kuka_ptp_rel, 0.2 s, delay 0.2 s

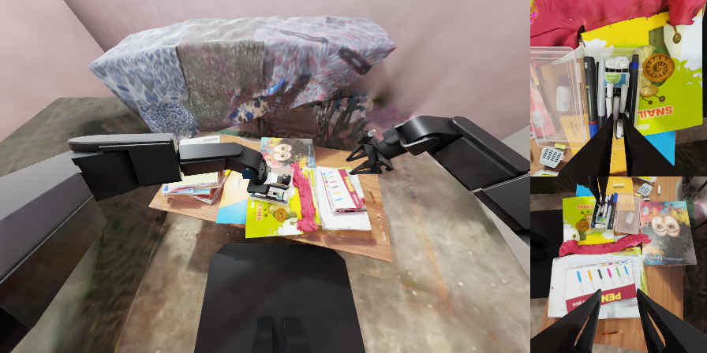R joints -32 48 35 -84 -60 68 61, 499 -239 165, 3 56 -83, 100 -7 -1, 50. L joints 58 -27 -94 89 49 -31 -57, 461 46 57, -5 -20 -98, -98 19 1, 13. Torso joints 200. Base. Camera 217 23 572, 51 4 -86, 2 -100 -4

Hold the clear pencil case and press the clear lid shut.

R: PTP_REL {A1 -2.83, A2 -6.56, A3 4.13, A4 3.11, A5 -2.01, A6 -6.10, A7 3.81}
R: GRIP(50.5)
L: PTP_REL {A1 -8.07, A2 -4.97, A3 6.79, A4 6.83, A5 -3.25, A6 16.92, A7 -0.94}
L: GRIP(19.8)
